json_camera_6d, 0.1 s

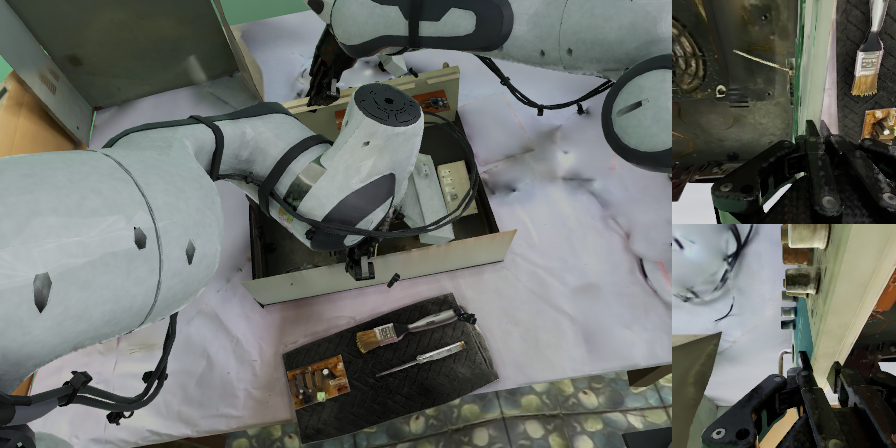R -46 -233 957, -40 52 75, 14 85 -52, 19. L 25 62 780, -7 53 84, 15 84 -52, 6. Camera 834, -16 -49 -85
{"right": {"position": [-0.046, -0.233, 0.957], "rotation": [0.906, 0.102, 0.411, 0.139, 0.845, -0.516], "gripper": 0.019}, "left": {"position": [0.025, 0.062, 0.780], "rotation": [0.986, -0.090, 0.141, 0.151, 0.843, -0.516], "gripper": 0.006}}

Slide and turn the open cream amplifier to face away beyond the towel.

{"right": {"position": [-0.059, -0.224, 0.952], "rotation": [0.894, 0.083, 0.440, 0.178, 0.835, -0.521], "gripper": 0.000}, "left": {"position": [0.025, 0.067, 0.776], "rotation": [0.983, -0.120, 0.142, 0.177, 0.837, -0.518], "gripper": 0.000}}
